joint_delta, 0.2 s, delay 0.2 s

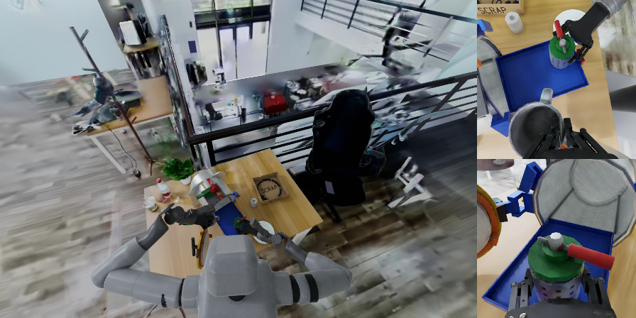R joints 13 54 -58 -109 37 -4 6, 366 -11 147, 50 83 -25, 86 -51 3, 60. L joints -73 78 66 -127 -58 57 -43, 332 149 289, 18 -55 -82, -94 -33 1, 7. Camera -65 -12 1292, 65 0 -76, -2 -100 -1

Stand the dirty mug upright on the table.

R356404486421396556203465 L477612498531581414336493
